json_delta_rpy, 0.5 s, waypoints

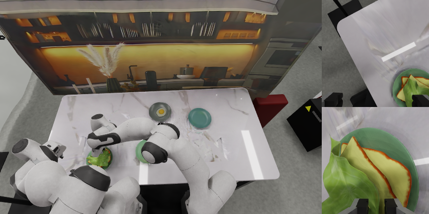R 339 395 60, -41 10 -91, 88 -22 -42, 18. L 206 583 244, 0 0 -100, 87 -50 0, 78. Camera -94 -4 1219, 55 -1 -84, -5 -100 -2

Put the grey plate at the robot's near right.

{"right": {"position": {"x": 25.5, "y": -28.8, "z": 53.5}, "rotation": {"roll": -0.3, "pitch": 0.1, "yaw": 0.7}, "grip": 0.25}, "left": {"position": {"x": 22.0, "y": -23.0, "z": -8.9}, "rotation": {"roll": -0.1, "pitch": 0.0, "yaw": 0.1}}}
